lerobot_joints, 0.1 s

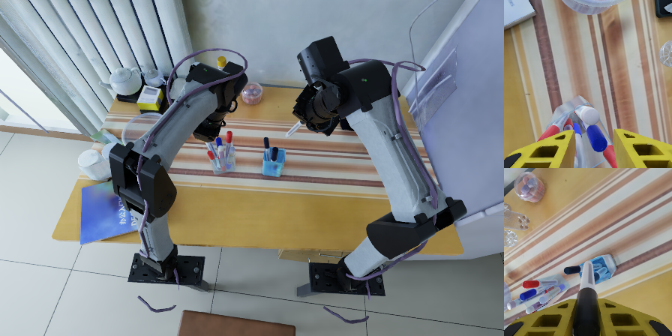R joints 30 97 119 -85 10 60, 326 -102 319, 48 8 -87, -45 -84 -32, 13. L joints -25 108 108 -86 -24 -106, 356 170 204, 23 35 -91, 97 -17 18, 26. Camera -91 18 826, 47 1 -88, 5 -100 1
{"right_j1.pos": 30.4, "right_j2.pos": 96.8, "right_j3.pos": 119.2, "right_j4.pos": -85.2, "right_j5.pos": 10.1, "right_j6.pos": 59.9, "right_grip.pos": 13, "left_j1.pos": -24.9, "left_j2.pos": 107.8, "left_j3.pos": 107.7, "left_j4.pos": -86.0, "left_j5.pos": -24.3, "left_j6.pos": -106.1, "left_grip.pos": 27}

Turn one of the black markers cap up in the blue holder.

{"right_j1.pos": 30.4, "right_j2.pos": 97.0, "right_j3.pos": 118.4, "right_j4.pos": -87.1, "right_j5.pos": 11.2, "right_j6.pos": 59.4, "right_grip.pos": 8, "left_j1.pos": -24.9, "left_j2.pos": 108.0, "left_j3.pos": 107.8, "left_j4.pos": -86.3, "left_j5.pos": -24.4, "left_j6.pos": -106.0, "left_grip.pos": 27}
